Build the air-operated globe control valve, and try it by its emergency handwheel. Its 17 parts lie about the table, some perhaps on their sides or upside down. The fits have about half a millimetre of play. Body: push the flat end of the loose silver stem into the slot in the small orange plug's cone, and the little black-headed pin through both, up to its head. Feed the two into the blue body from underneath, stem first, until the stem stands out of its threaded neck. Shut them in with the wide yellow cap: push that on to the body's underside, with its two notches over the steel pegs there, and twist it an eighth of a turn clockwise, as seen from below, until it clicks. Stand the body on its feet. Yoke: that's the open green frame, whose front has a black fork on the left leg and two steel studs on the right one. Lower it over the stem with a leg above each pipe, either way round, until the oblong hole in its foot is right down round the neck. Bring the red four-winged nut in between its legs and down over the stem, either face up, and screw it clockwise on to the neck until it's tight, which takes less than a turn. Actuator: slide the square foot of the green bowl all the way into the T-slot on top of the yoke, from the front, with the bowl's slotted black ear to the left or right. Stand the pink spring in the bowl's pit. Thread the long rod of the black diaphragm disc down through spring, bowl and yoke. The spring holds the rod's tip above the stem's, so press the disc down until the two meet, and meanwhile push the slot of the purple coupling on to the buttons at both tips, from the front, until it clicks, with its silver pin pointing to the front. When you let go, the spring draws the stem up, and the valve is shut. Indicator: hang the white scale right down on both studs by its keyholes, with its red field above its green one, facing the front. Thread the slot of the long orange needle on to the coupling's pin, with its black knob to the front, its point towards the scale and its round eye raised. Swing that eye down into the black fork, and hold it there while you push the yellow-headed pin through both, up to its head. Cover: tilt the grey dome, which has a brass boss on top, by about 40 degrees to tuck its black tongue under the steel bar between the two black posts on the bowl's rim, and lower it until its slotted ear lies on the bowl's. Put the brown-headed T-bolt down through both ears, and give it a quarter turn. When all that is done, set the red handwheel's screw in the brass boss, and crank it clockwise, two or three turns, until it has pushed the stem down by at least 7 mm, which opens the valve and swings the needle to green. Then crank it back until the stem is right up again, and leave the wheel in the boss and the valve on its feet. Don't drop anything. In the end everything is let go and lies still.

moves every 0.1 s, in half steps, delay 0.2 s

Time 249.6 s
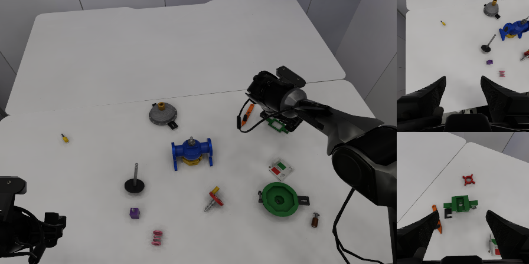C553 R560649383543579543566505425098 L426630296501587550600499500072

R505510513504490484500
R505512511504490484500
R503512510504490484500
R499512508501490488500
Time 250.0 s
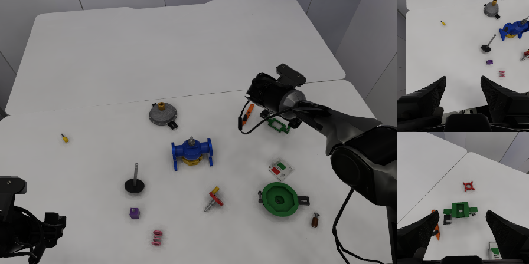C553 R563647385548574547568502427098 L426630296501587550600499500072

R493514505501492492500
R490514503498492496500
R490516501498494498500
R488516501498494498500
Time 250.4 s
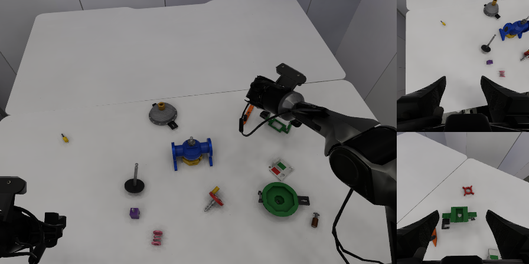C553 R564647386551571549569500428098 L426630296501587550600499500072

R488516501498494498500
R490514501498494500500
R494508499
hold
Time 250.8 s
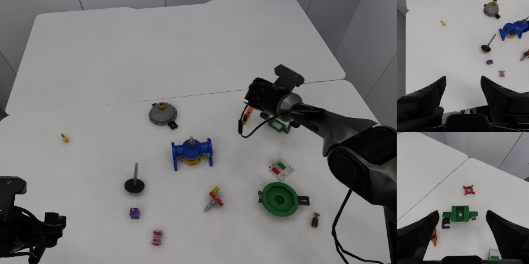C553 R563648386550571550571500429098 L426630296501587550600499500072

hold
hold
hold
R502508502
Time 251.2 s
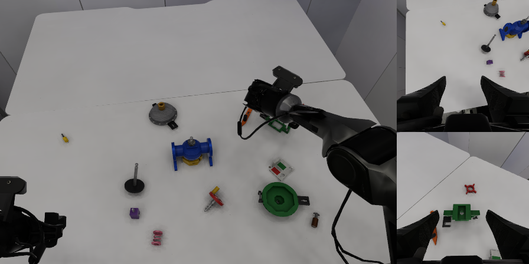C553 R562649386549571550571500430098 L426630296501587550600499500072

R505518507
R505524507
R507524507
R507520507
R509518507
R511518507
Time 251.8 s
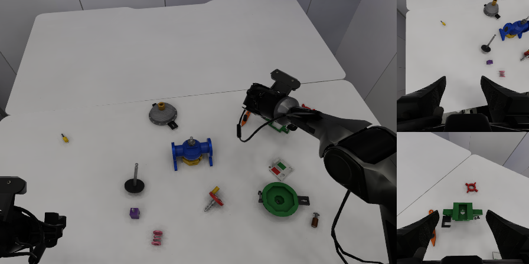C553 R562653387548571551573500431098 L426630296501587550600499500072

R513518507
R512512505
R510506505
R510502503
